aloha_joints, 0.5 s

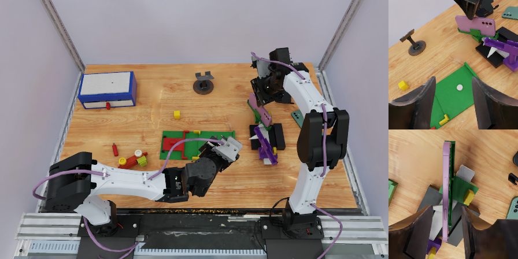R joints 6 110 95 -49 -10 -18, 435 -239 133, 41 21 -89, 45 -89 0, 35. L joints -80 87 49 30 -50 13, 207 -71 229, 87 -49 -9, -49 -81 -32, 42. Camera -196 -4 958, 52 2 -85, 1 -100 -2
[-1.394, 1.519, 0.861, 0.516, -0.877, 0.223, 0.46, 0.104, 1.918, 1.656, -0.851, -0.168, -0.321, 0.39]

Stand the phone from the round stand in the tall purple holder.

[-1.394, 1.519, 0.861, 0.516, -0.877, 0.223, 0.47, 0.105, 1.886, 1.659, -0.859, -0.166, -0.321, 0.40]
